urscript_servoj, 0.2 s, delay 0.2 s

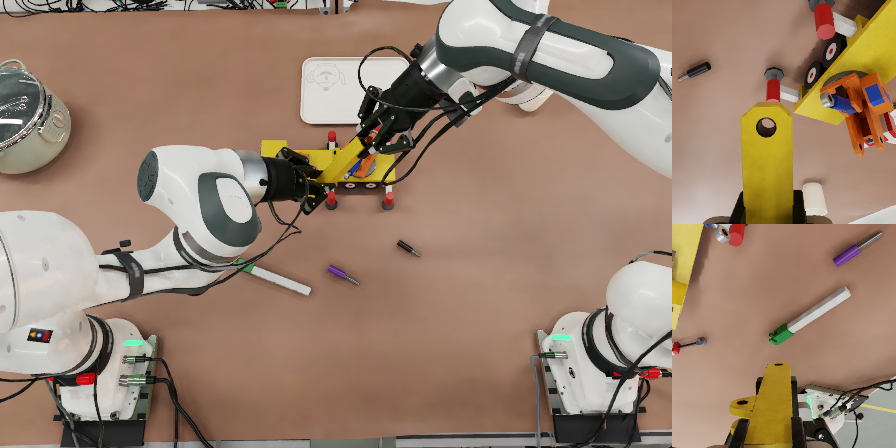R joints -32 -11 70 -123 62 115 74, 320 -30 335, -30 63 -72, -91 -43 0, 27. L joints -8 -15 -61 -143 -100 174 -90, 288 37 265, 32 -64 -70, 90 43 1, 27. Camera -86 10 1033, 35 1 -94, -1 -100 -1
servoj([-0.5521, -0.1918, 1.2234, -2.1430, 1.0745, 2.0065, 1.2854]) # right
rq_move(178) # right
servoj([-0.1326, -0.2601, -1.0582, -2.4955, -1.7455, 3.0305, -1.5746]) # left
rq_move(178) # left

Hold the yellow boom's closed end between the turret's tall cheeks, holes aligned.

servoj([-0.5543, -0.1918, 1.2234, -2.1430, 1.0745, 2.0034, 1.2854]) # right
rq_move(254) # right
servoj([-0.1308, -0.2588, -1.0578, -2.4936, -1.7508, 3.0231, -1.5670]) # left
rq_move(134) # left
